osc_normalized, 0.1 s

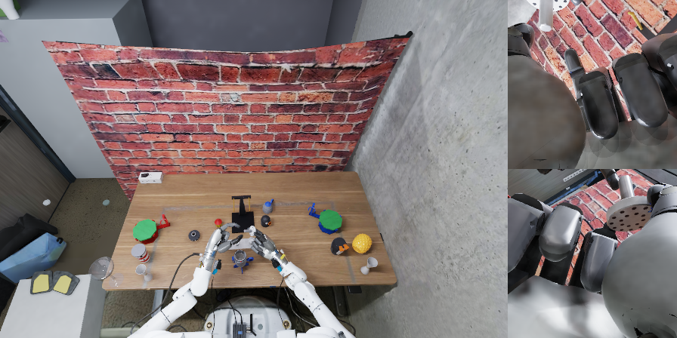R 482 -35 242, 2 73 68, -66 -50 56, 42, tips -68 -139 230, -66 -195 230, -30 -140 134, -6 -137 140, 10 -146 127. L 475 25 268, 29 -95 -14, 96 29 -3, 35, tips -60 149 219, -60 195 219, -28 153 120, -7 157 116, 12 162 110. Camera -71 -41 1339, 65 0 -76, -2 -100 -1

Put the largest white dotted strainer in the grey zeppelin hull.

[0.000, 0.000, 0.000, 0.000, 0.000, 0.000, 1.00, 0.000, 0.000, 0.000, 0.000, 0.000, 0.000, 0.000, 0.000, 0.000, 0.000, 0.000, 0.000, 0.000, 0.000, 0.000, 0.014, -0.032, -0.010, 0.011, 0.015, -0.001, 0.24, 0.000, 0.000, 0.000, 0.000, 0.000, 0.000, 0.000, 0.000, 0.000, 0.000, 0.000, 0.000, 0.000, 0.000, 0.000]
